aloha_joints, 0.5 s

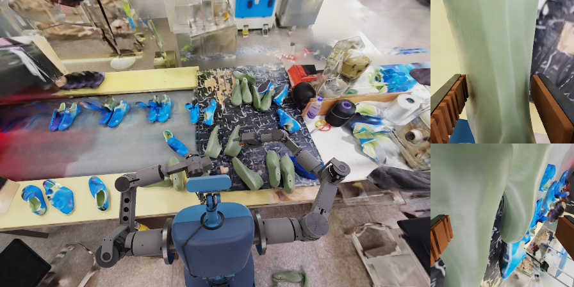R joints 27 51 -67 -45 -50 16, 555 -191 109, 30 78 -56, -6 60 80, 68. L joints -57 97 -71 -111 90 -101, 345 44 145, 13 -8 -99, 36 -93 12, 41. Camera -81 -20 1138, 53 -2 -85, -8 -100 -3
[-0.999, 1.698, -1.244, -1.943, 1.564, -1.757, 0.60, 0.472, 0.897, -1.166, -0.793, -0.875, 0.275, 1.00]

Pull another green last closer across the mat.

[-0.850, 1.920, -1.002, -1.789, 1.551, -1.822, 0.00, 0.468, 0.898, -1.169, -0.791, -0.876, 0.275, 1.00]
